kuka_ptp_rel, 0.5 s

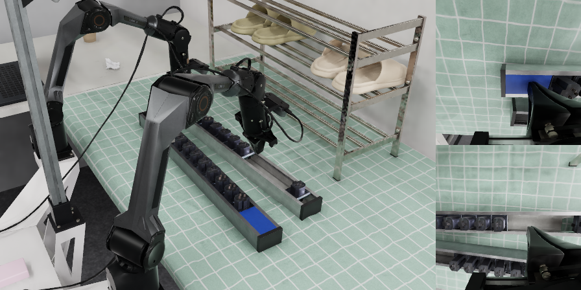R joints 26 117 -91 -1 53 23, 418 -102 92, 25 9 -96, 8 -99 -7, 0. L joints -2 115 -84 0 60 -8, 398 281 55, 2 1 -100, 6 -100 -1, 0. Camera -214 -938 777, 44 72 -54, 85 -52 0

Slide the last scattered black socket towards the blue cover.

R: PTP_REL {A1 -6.21, A2 -1.85, A3 3.14, A4 2.54, A5 -0.42, A6 -7.23}
